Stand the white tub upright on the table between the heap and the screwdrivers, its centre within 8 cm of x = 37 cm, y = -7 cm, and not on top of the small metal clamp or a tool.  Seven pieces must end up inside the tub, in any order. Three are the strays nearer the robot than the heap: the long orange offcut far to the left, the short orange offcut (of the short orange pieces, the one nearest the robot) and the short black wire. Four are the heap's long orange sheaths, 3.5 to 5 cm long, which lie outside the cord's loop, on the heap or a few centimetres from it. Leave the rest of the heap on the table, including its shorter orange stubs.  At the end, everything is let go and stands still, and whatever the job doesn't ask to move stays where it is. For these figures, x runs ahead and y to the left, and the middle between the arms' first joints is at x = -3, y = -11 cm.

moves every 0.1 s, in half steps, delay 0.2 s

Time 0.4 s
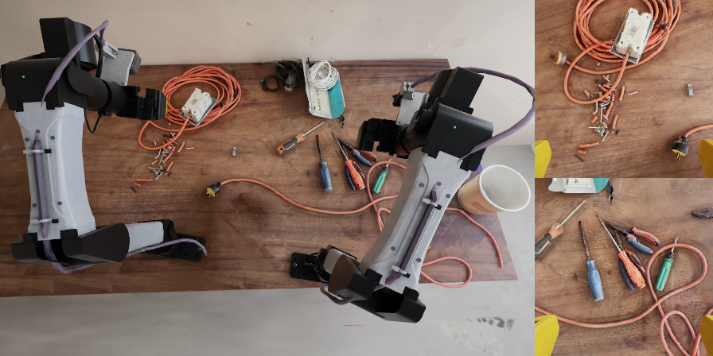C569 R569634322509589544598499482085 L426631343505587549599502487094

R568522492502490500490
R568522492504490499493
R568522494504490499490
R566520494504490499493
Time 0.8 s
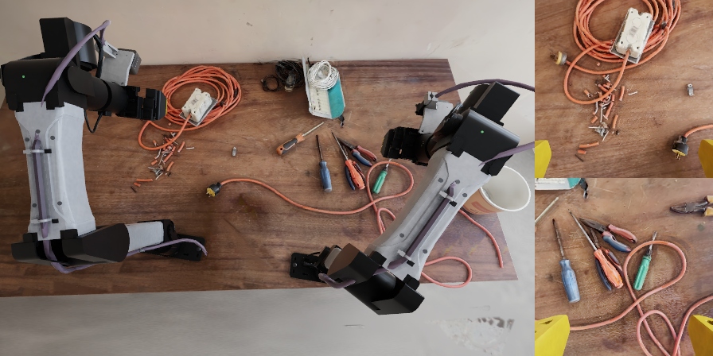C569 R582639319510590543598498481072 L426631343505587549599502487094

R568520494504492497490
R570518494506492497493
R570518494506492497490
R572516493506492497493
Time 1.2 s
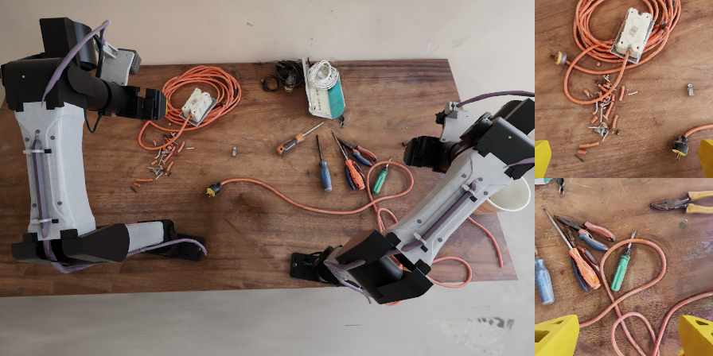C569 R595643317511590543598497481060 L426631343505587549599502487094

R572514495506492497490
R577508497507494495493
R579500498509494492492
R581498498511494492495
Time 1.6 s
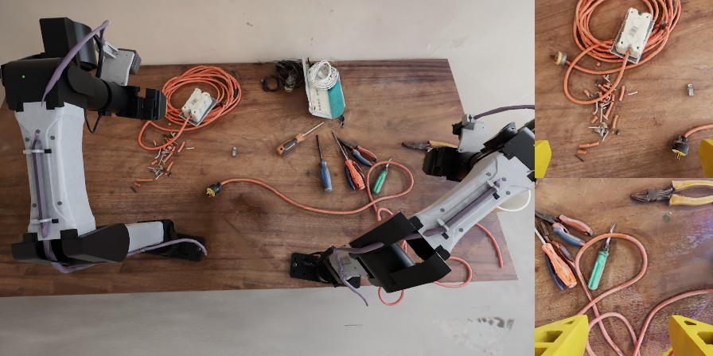C569 R606650314509591541598499481047 L426631343505587549599502487094

R581502498509494492500
R581504496509494492500
R581506496508496490500
R581508496508496490500
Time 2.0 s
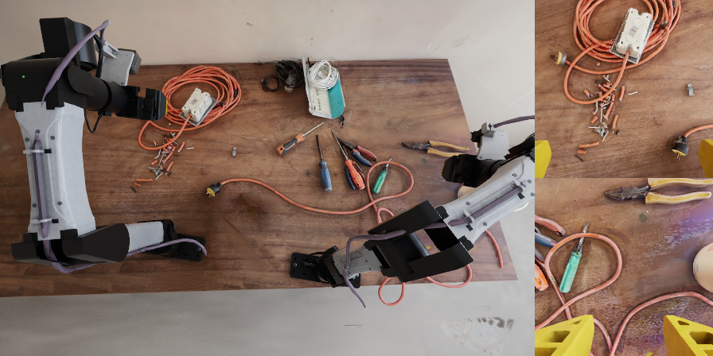C569 R619654312510591541598498481043 L426631343505587549599502487094

R581510496509496492500
R581512498509496492500
R579514498509496492500
R573510497509496492500
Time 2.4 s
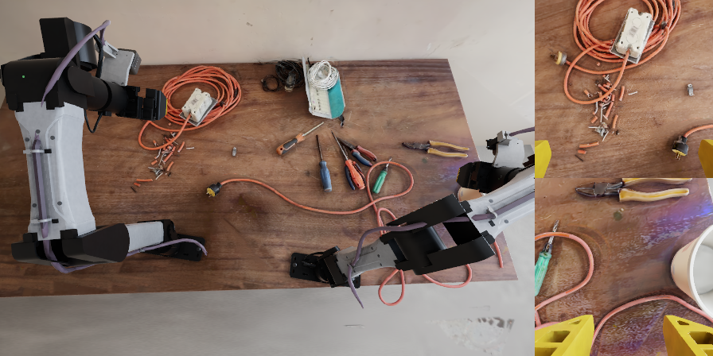C569 R631659310512590541598496481043 L426631343505587549599502487094

R557502500507496493500
R549500501507496493500
R543496503509498492500
R543498501509498492500
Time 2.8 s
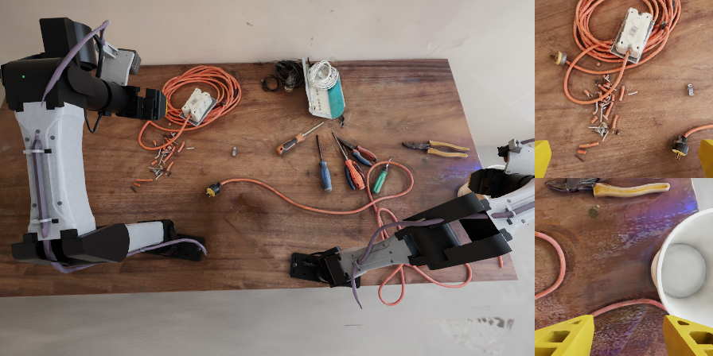C569 R639664309512590541598496481043 L426631343505587549599502487094

R538496499507498493500
R533494502507498495500
R529492503507498495500
R529492503507498495500
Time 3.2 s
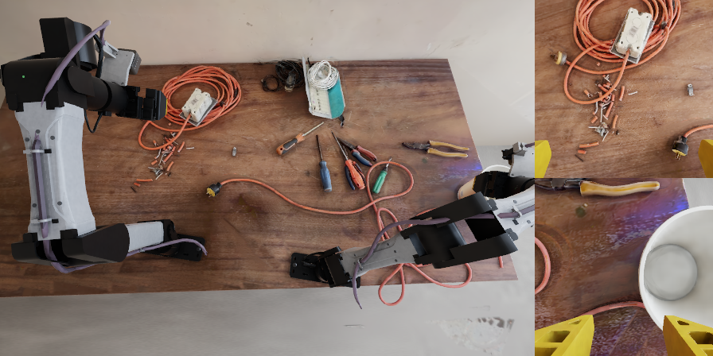C569 R644666308513590542598495481043 L426631343505587549599502487094

R529492503507500495500
R529494503507500495500
R527492501507500495500
R523488502507498495500
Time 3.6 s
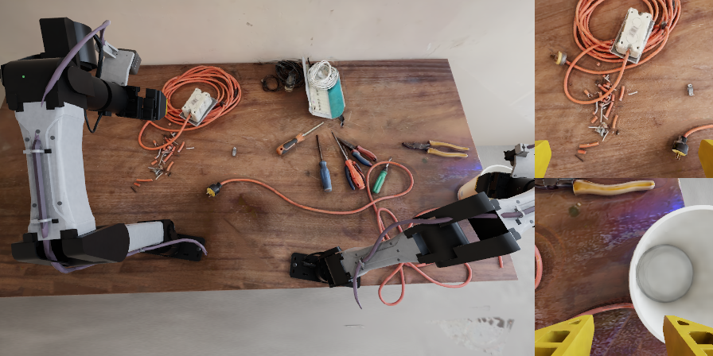C569 R646667308513590542598494481043 L426631343505587549599502487094

R521486502507498495500
R517484505507498495500
R515486503507500495500
R513486504507500495500
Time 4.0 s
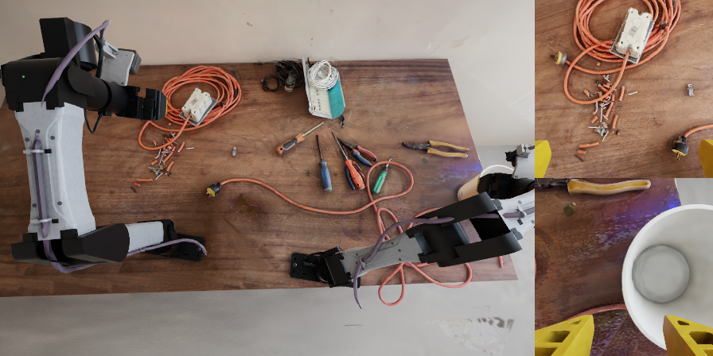C569 R647668308513590542598494481043 L426631343505587549599502487094

R513486504508500497500
R509488503506500497500
R507490503
hold
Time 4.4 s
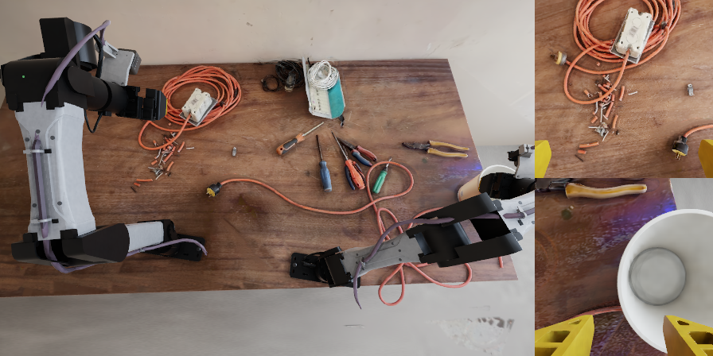C569 R648666308515589544598493481043 L426631343505587549599502487094

hold
hold
hold
hold
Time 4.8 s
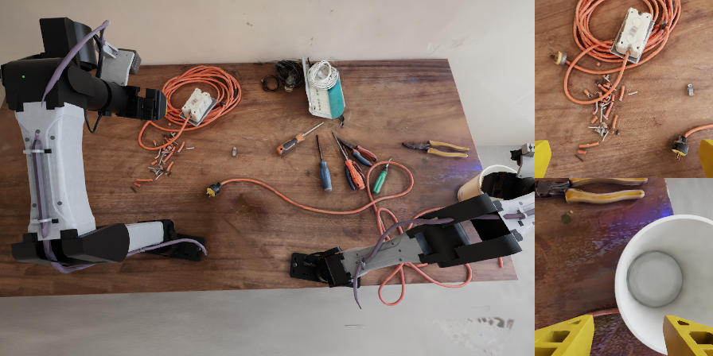C569 R649666309515588544598493481043 L426631343505587549599502487094

R501522506
R500542512
R493568519
R481580522496498511500
R481564520496500511500
R480562524496500511500
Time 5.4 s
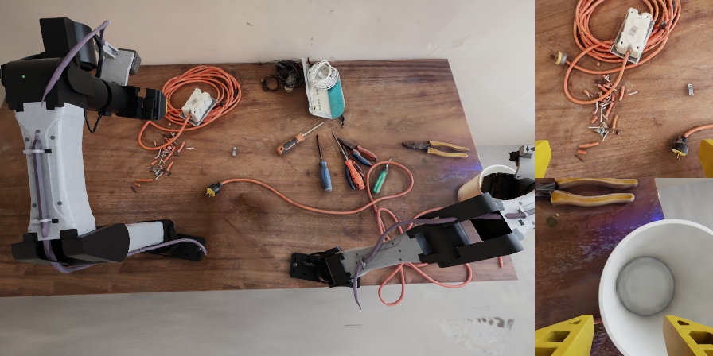C569 R652671310519587546597488481043 L426631343505587549599502487094

R482556524497500509500
R481556522495500509500
R478550516496500511500
R478544516496502511500
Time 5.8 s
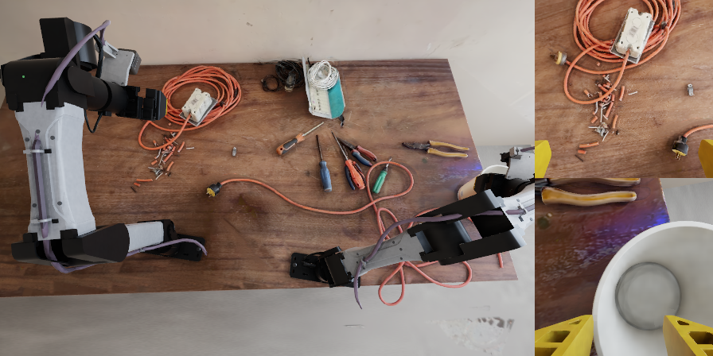C569 R653677313519586546598488482043 L426631343505587549599502487094

R480540514495502509500
R480540516495502509500
R480542514494500509500
R480540512494500509500
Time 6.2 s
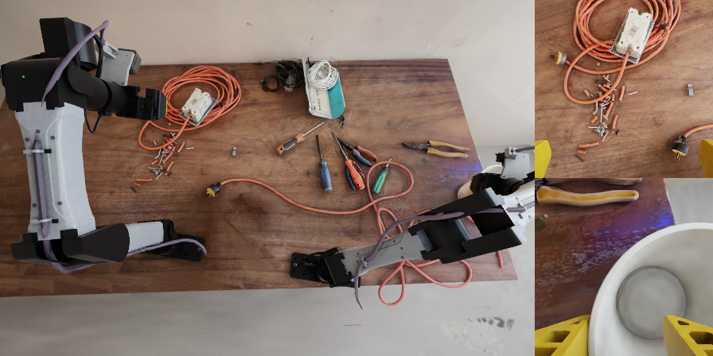C569 R653680314519586547598489481043 L426631343505587549599502487094

R479538510494500509500
R482536511495502507500
R481534509495502507500
R477532506494502509500
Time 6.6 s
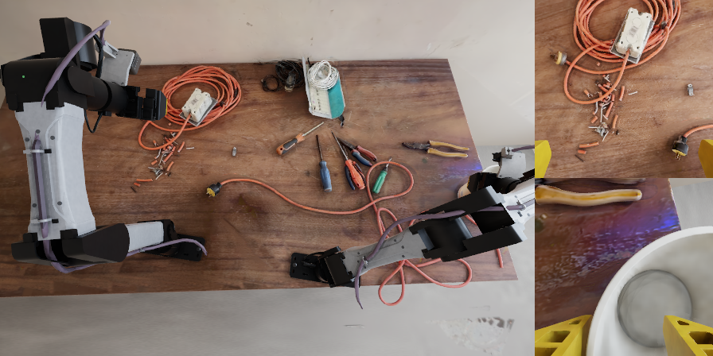C569 R654682316518586547598489482043 L426631343505587549599502487094

R476530504494502509500
R478528504494502509500
R476528504494500509500
R478526504494500509500
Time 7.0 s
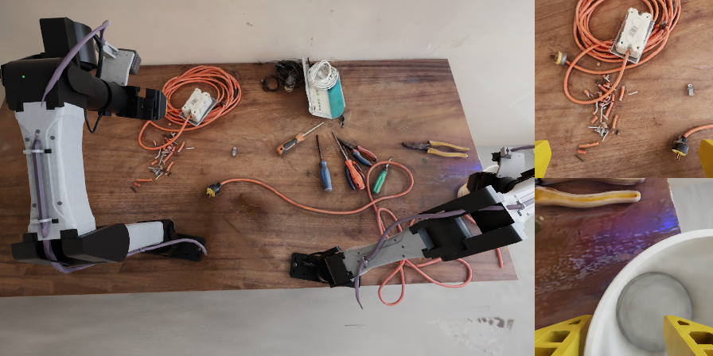C569 R653683316518586547598489481043 L426631343505587549599502487094

R482522501495500507500
R487514498495502505500
R493506497
hold
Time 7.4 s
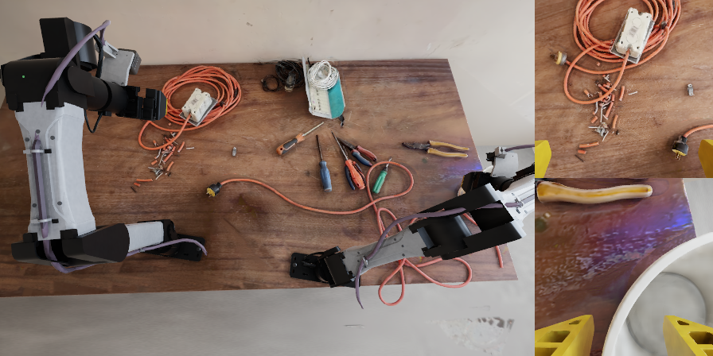C569 R651686317515588545598493482043 L426631343505587549599502487094

hold
hold
hold
R500498500502500500460
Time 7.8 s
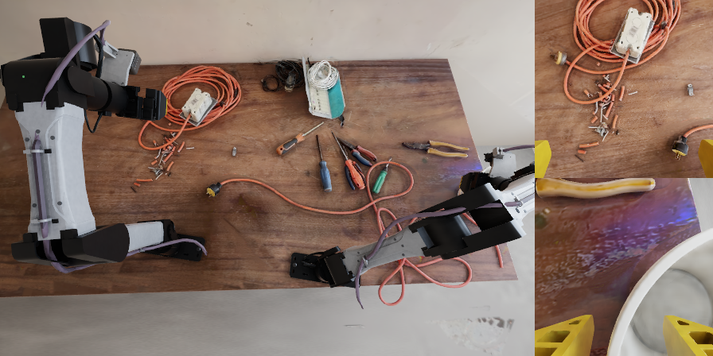C569 R651686316515589544598493481043 L426631343505587549599502487094

R500498500502500498460
R500498500502500500481
R498498500502498500494
R498498500502498500494
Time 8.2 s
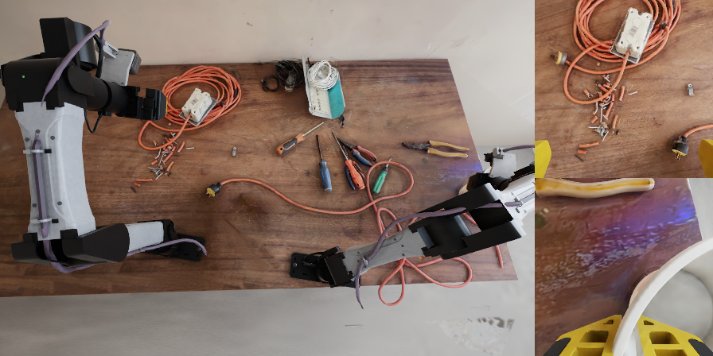C569 R651686316516589544598492481007 L426631343505587549599502487094

R498498500502498500494
R498488500
R496478503
R496458503
R497438505
R499418506505500493494
R502402512506500489494
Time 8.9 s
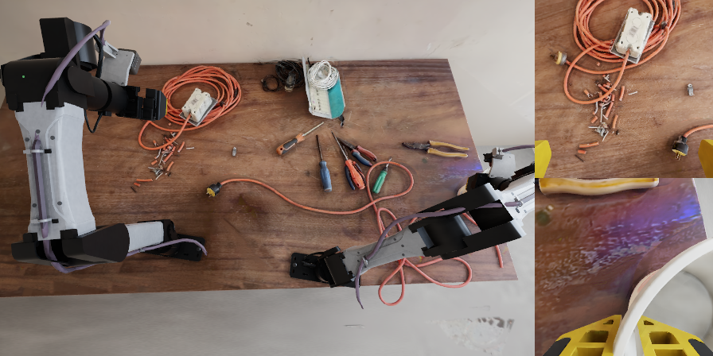C569 R648686315511590542598496482007 L426631343505587549599502487094

R511406514508500486494
R515414516509500482494
R519430513509500482494
R514440512507500484494
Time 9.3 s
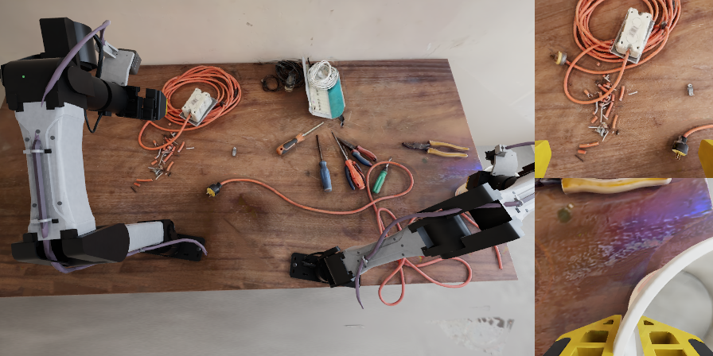C569 R647681315509590542598498482007 L426631343505587549599502487094

R514442512507500484494
R514442512507500484494
R514446510508500486494
R511462506505500491494
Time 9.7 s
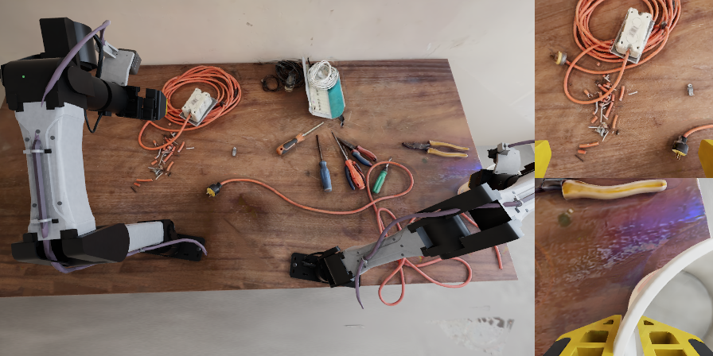C569 R647678316512590543598496482007 L426631343505587549599502487094

R505484503
hold
R496508499
R498508498
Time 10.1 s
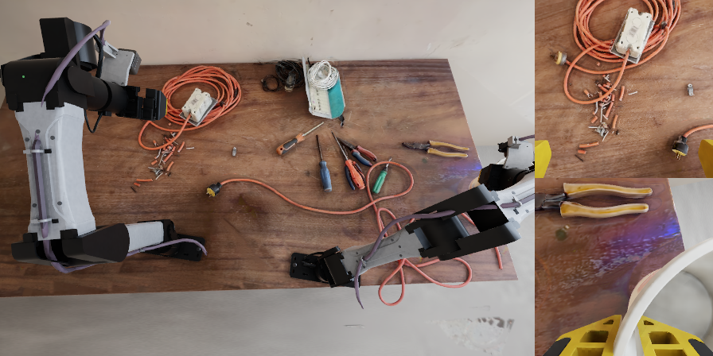C569 R649672317516588545598491481007 L426631343505587549599502487094

R498508500
R498506500
R500506500
R500506500
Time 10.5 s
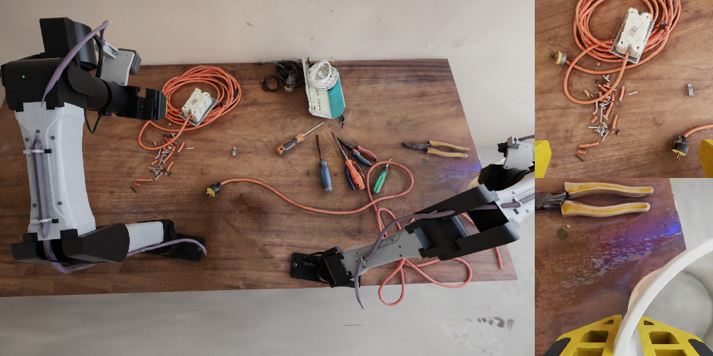C569 R649672317516588545598492481007 L426631343505587549599502487094

R500506500
R500506500
R500506500
R500506500
R500506500
R500506500
R500506500
R500506500
R500506500
R487502504 L486504492500494500500
R472498511 L473510483498488498500
R452494517 L457516473498480498500
R438480517 L445514465500474498500
R432464516501502494494 L440516458500470498500
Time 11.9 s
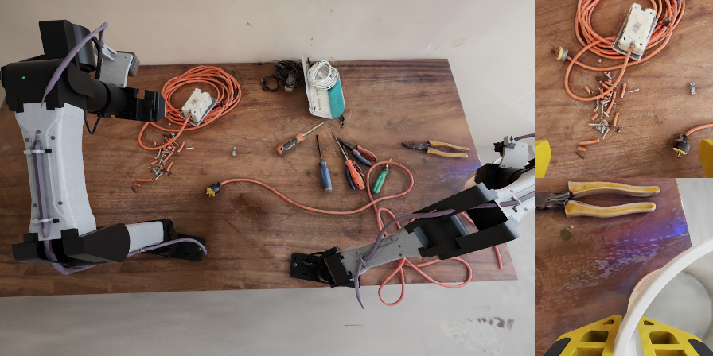C569 R645675319513589544598495482007 L423633342502588547600501492094

R430462516501504494494 L435518457502468498500
R424470516499506496494 L433520455500468498500
R421482514497506496494 L435520455499468496500
R421488512495506497494 L437522454499470496500
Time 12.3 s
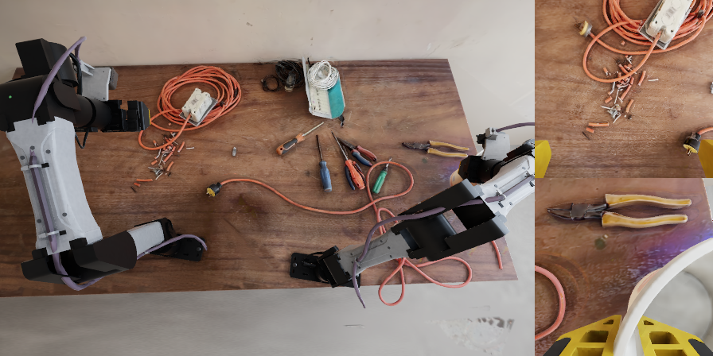C569 R633671324513588546599494484007 L411637334494589545599501511094

R421490512495508497494 L441522454501472496500
R425492511495508497494 L443522453502472498500
R425494511495508497494 L445522453502472498500
R425494511497508496494 L445522451500474498500
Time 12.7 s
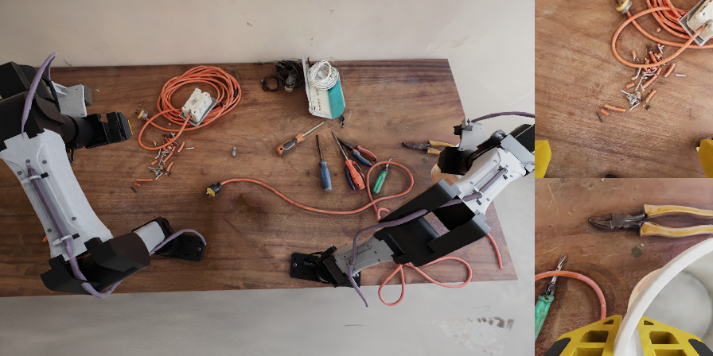C569 R619670330512588546599494485007 L400641326487590541595499532094

R425496511497510496494 L444522449500474498500
R427496511497510496494 L446522449500474498500
R429496511495510497494 L448522448502474500500
R429498511495510497494 L450524446502474500500
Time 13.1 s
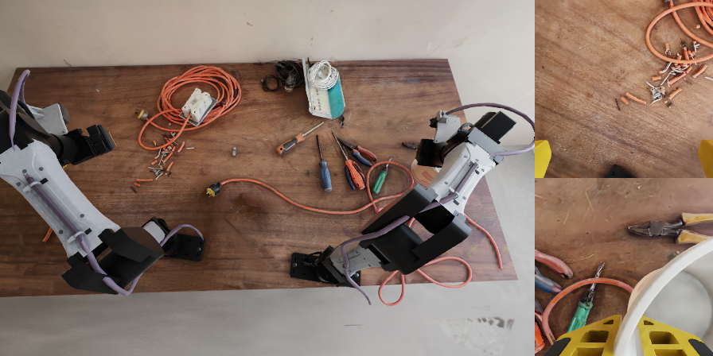C569 R605670335512588547599494486007 L389645317481592535586499550094

R431500510497510494494 L450524446500474500500
R431500510497512494494 L451524444500474500500
R432498508497512494494 L451524444500474498500
R435498510497512494494 L453526441500474498500
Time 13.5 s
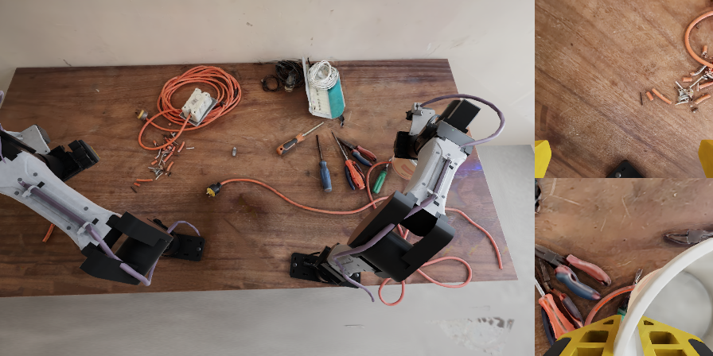C569 R591670340511588546599494487006 L380650307475592530575499566094

R437498509497512494494 L453528443500474498500
R437500511497514494494 L455530441499474496500
R437500511497514494494 L455532439497474496500
R439500511499514494494 L456532437497474496500
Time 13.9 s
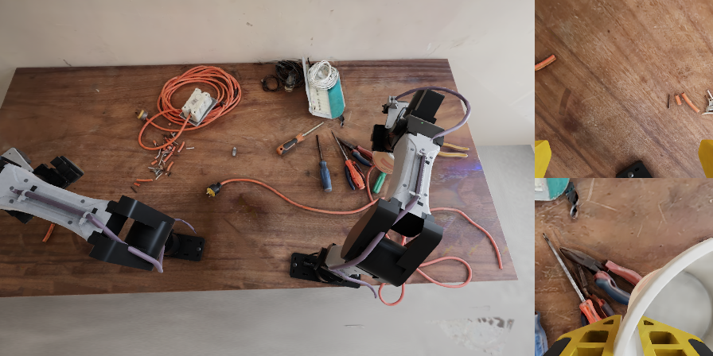C569 R576670344510588545599495487006 L372654296471593523561500579094

R441498510499514492494 L458532434497472496500
R441498510499514492494 L460532432497472496500
R443498512501514492494 L462532432495472497500
R444498516501514492494 L466530435495474497500
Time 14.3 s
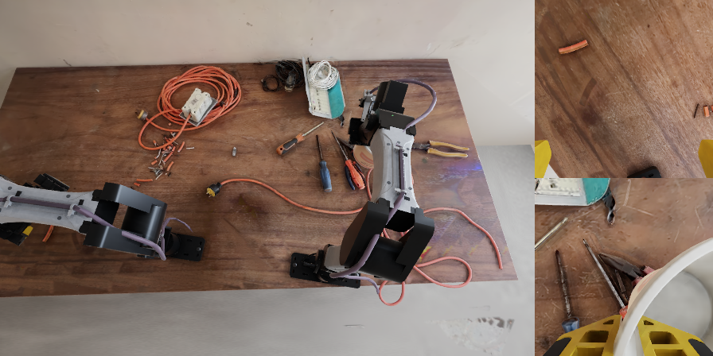C569 R562670349510589545599495488006 L364658286468593517546499589094

R447498520501514492494 L470528436495474497500
R445498524501514492494 L476524443495476497500
R448496529501514492494 L481522451495478497500
R447492532501514492494 L485518460497482496500
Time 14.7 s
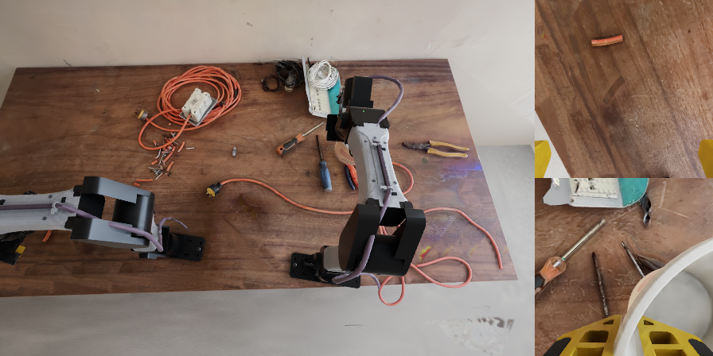C569 R548671352510589544599495488006 L358662276467594511533501594094

R447492532503514491494 L488516466497486496500
R447492532503514491494 L492512477498490498500
R447492532503514491494 L495508485498494500500
R447492534505514491494 L498506490
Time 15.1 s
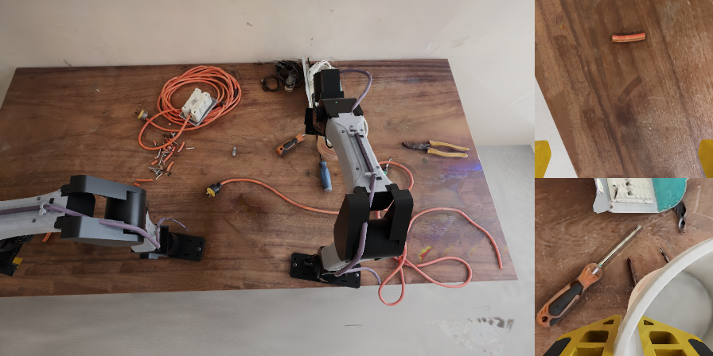C569 R535671356511590543599494487006 L356664272468594507527501596094

R445492536505512491494 L500506490
R445494536505512491494 L498504490
R445494536505512491494 L499504492
R445494536505512491494 L499504494
